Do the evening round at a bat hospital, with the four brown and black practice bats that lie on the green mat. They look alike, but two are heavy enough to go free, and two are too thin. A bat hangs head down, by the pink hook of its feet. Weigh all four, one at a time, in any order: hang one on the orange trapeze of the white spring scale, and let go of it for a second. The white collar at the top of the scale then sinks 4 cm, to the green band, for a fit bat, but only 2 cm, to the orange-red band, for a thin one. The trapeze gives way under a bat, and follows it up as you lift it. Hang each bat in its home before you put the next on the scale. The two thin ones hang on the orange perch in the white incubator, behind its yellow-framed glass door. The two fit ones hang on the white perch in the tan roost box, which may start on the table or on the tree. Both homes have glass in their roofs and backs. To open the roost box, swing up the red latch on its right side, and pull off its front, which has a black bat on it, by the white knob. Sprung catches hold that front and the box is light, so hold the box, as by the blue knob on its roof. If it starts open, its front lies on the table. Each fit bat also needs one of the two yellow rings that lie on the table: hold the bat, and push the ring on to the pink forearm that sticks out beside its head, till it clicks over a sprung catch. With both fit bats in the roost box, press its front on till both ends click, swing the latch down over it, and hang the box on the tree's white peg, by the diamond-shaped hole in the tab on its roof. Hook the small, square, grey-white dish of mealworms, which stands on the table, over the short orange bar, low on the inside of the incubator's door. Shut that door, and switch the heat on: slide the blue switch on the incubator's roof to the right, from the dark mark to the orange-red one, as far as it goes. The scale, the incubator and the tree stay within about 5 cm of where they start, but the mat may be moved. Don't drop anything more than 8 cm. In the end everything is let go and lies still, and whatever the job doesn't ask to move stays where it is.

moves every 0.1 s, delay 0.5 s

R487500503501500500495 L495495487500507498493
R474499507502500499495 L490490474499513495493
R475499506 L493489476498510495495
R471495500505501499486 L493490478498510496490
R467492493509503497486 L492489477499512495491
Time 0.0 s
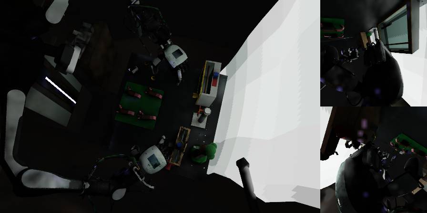C574 R488760282491564577408525469095 L506763359460550423587494451095

R468492492509502497491 L495489479499510494494
R478490482506505495483 L496488478500510493491
R486486473505509492485 L497487478501511491492
R491486474504508492490 L499487480501509492494
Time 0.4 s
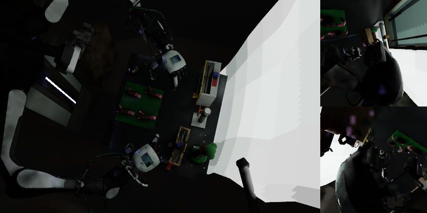C574 R481760284493562578408527470091 L502761352452552429579490439090

R501489474503506494485 L500489482501508493491
R511489472502506493488 L500490482501508492492
R517489468501507492491 L501489481501509491495
R519490471501506493488 L500489480501509491491
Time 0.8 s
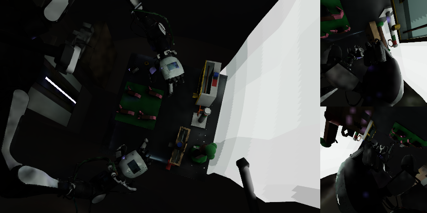C574 R472756279502553585409536479073 L500758344446557438567484428079

R522492473502505494490 L501490480501508490492
R524492474502504494493 L501491481501508491495
R525490475502504494493 L501492481501508491491
R526487477502504493494 L502492480501509490492
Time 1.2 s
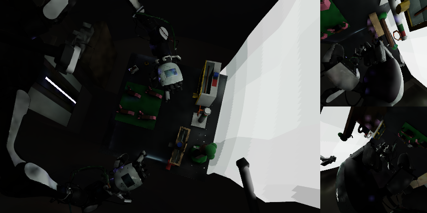C574 R473751268515549586412546489058 L499754337446565447555480419070

R526487477502504493500 L501493480501509491495
R528487479502504491493 L501493478501509490492
R530489481503505489494 L501494478502509490492
R528491485503505489500 L500494479502508491494
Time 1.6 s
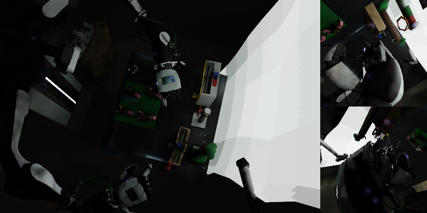C574 R481746257524545586415552496047 L499751330449573455542476413063

R530499495503505486494 L502494476502509489495
R534505502503506484495 L503494473502511486500
R534512513504507483500 L504493469503511485495
R532517522505507483500 L504493469504510484500
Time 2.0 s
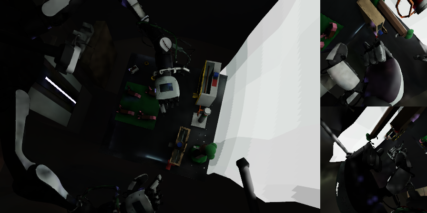C574 R491739247533540586421561503041 L501750323456582463528474408054

R519516521505503490500 L506493469503510484494
R508514516503500497500 L506494469503510484495
R501507508 L508495470504508483495
L508495470504508483500
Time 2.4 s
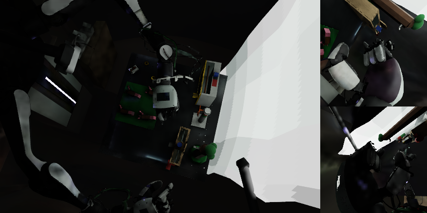C574 R503736242549530582435575511036 L502748315467590472512475404048

L509495470503508483500
L510495470503507483500
L508495472503506485500
L505494475502506487500
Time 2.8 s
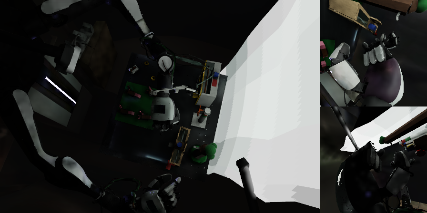C574 R510740248555520581445582517036 L506747304486597481494480402043

L504494479502505489500
L502496488501502494500
L502496491501502495500
L503496492501502495500
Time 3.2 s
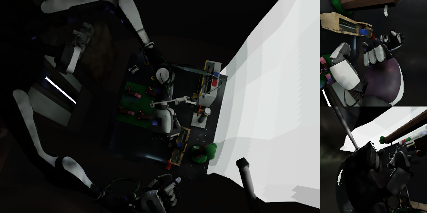C574 R510740247555520581445582517036 L511745294509599487481489402041

L504496493501502495500
L502496492500502495500
L502497493500502495500
L502497493501502496500
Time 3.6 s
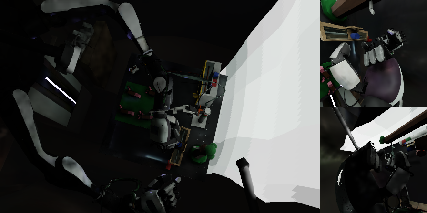C574 R510740248555520581446582517036 L512744287521597489474495403041

L503497494501501496500
L502497496
L500498498
hold
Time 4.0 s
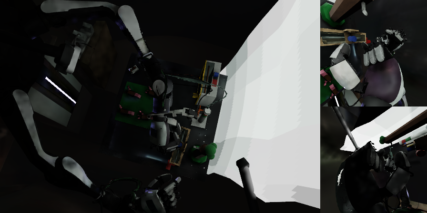C574 R510740248555520581446582517036 L513742284528595489471498404041

L502499501
L502499501
L501499502
L501500502
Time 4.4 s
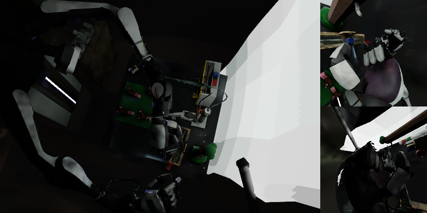C574 R510740248555520581446582517036 L513742282532594490470500405041

L501499502
hold
hold
hold
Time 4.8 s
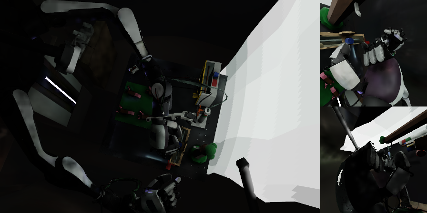C574 R510740248555520581446582517036 L513742282532594490470500405041

hold
L505508500
L507515499
L507515501
L505517501
L503513499
L502513499
L501510500
L502510500
L502509499
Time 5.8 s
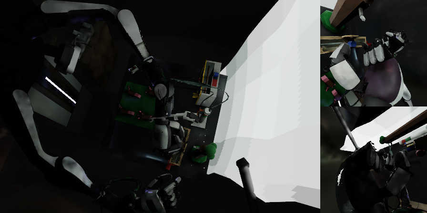C574 R510740248555520581446582517036 L516744282533594489470500405041

L502511500
L501511500
L500508500
L500505500501500500461
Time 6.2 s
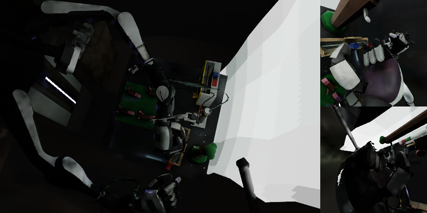C574 R510740248555520581446582517036 L518747281533594489470499404041

L500503500500500500461
L499502500500500500477
L499502501500500500485
L499503501500500500485
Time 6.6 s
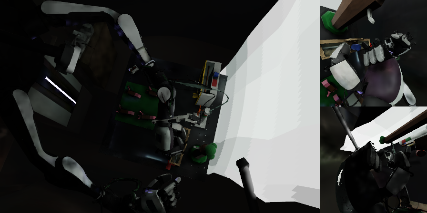C574 R510740248555520581446582517036 L519750281533594489471500404041

L499503501500500501485
L499503500
L499503500
L499503501
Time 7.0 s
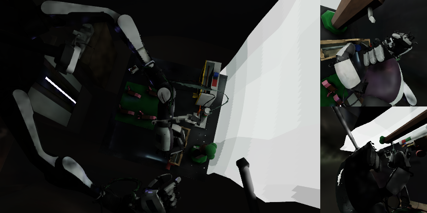C574 R510740248555520581446582517036 L518750281533594489470500405018

L499503501
L499503501
L499502501
L499503500
L499503500
L499502500
L499502501
L499502501
L500502501
L500502501
L500496500
L499490500
L500486500
L501480499
L502475497
L505470496
L507467496498499498490
L507467496
L507467496498499498490
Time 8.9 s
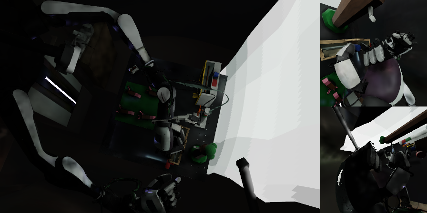C574 R510740248555520581446582517035 L517750282531595491470501405018

L507468496498498498490
L504476495
L502485495
L501491497
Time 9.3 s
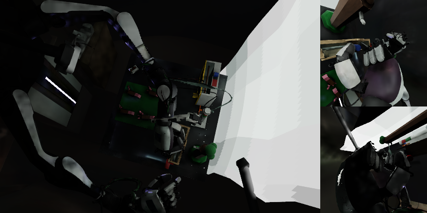C574 R510740248555520581446582517035 L518743281531595492470502405018

L502493498
L502493498
L502492498
L502492498
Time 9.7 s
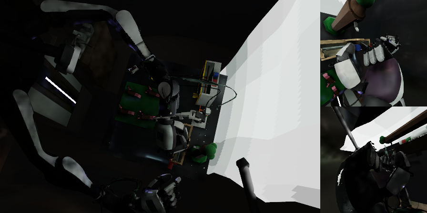C574 R510740248555520581446582517035 L520735281532594492471502404018

L502492498
L502492498
L502492498
L502493498
L502495499
L501498499
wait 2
L503499497
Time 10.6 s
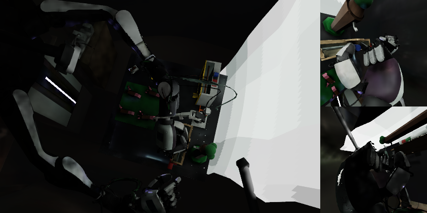C574 R510740248555520581446582517035 L520734281532594492471501404018

L507499496
L509500495
L509500495
L507500495
L505500496
L505500496
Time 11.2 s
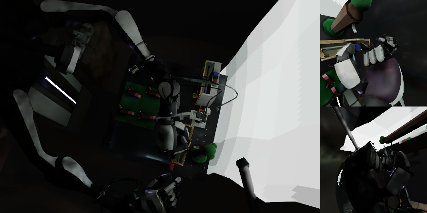C574 R510740248555520581446582517035 L521734280533594491471501404018

L505501497
L506502497
L505503497
L504505497
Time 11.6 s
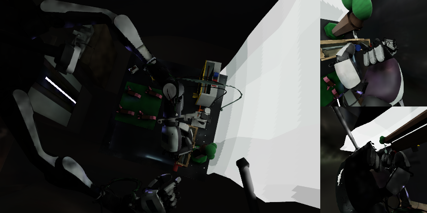C574 R510740248555520581446582517035 L525734279533594491472501404018

L502507497
L500509498
L500509499
L500510501
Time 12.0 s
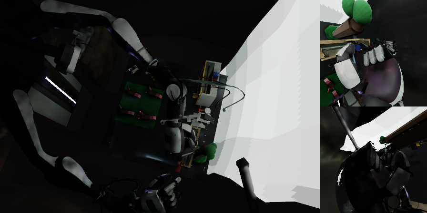C574 R510740248555520581446582517035 L527733278533594491472501404018

L500509501
L499506500
L499505501
L498505501
